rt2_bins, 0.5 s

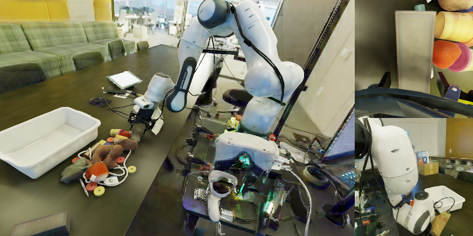R 540 -53 34, 28 19 -94, 87 35 33, 72. Camera 181 650 622, 17 -84 -52, -95 -28 14

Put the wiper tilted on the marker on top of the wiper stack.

0 128 128 128 128 127 127 231
